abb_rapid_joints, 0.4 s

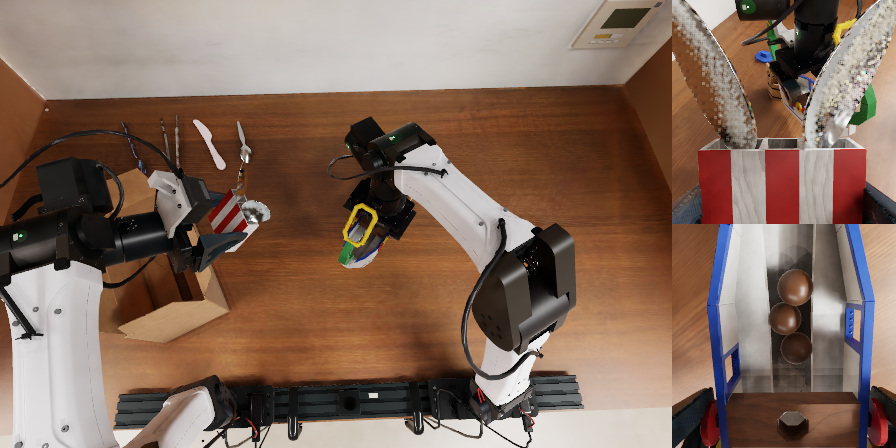R joints 28 116 98 -74 -4 64, 332 -61 115, -7 4 -100, -59 -81 1, 76. L joints 16 74 76 -74 60 70, 273 178 304, 38 -79 -48, -90 -44 2, 66. Camera 67 31 793, 36 -2 -93, -3 -100 0
T_ROB_R: MoveAbsJ [28.3,116.0,98.4,-74.4,-3.6,63.8], vmax, fine, tool0;
T_ROB_R: g_MoveTo 75.9;
T_ROB_L: MoveAbsJ [15.7,73.6,75.9,-74.5,60.2,70.5], vmax, fine, tool0;
T_ROB_L: g_MoveTo 65.8;

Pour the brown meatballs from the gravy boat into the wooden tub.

T_ROB_R: MoveAbsJ [26.8,117.4,101.3,-77.1,-6.4,61.8], vmax, fine, tool0;
T_ROB_R: g_MoveTo 34.0;
T_ROB_L: g_MoveTo 60.0;
